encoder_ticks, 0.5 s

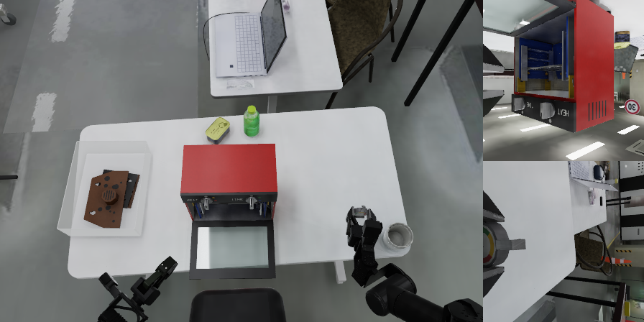R joints -15 -66 71 -95 -69 -32 -39, 459 -404 100, 92 -19 -34, -20 -98 0, 47. L joints 38 75 -25 -123 129 -9 -38, 304 193 193, 74 -67 0, 0 0 100, 19. Camera 49 -25 1329, 45 0 -89, -5 -100 -2
1877,1295,2852,971,1267,1680,1600,47,2480,2896,1765,647,3517,1951,1617,19

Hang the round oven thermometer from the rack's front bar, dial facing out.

1919,1286,2832,855,1350,1717,1509,2,2480,2896,1765,647,3517,1951,1617,20
